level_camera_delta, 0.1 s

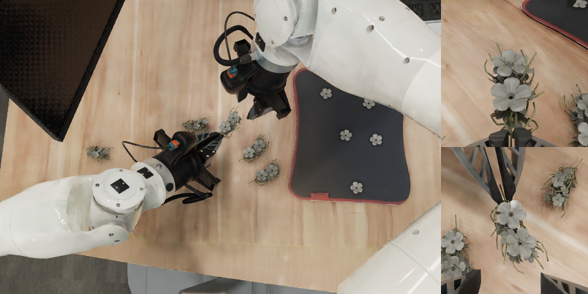R -72 726 255, -37 90 -21, -49 0 87, 33. L -141 779 208, 52 64 57, 74 0 -68, 4. Camera 842, -16 96 24, 99 17 0

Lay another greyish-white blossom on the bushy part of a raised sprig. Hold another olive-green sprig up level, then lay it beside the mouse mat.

R508499506500500500501 L500519498499500500496
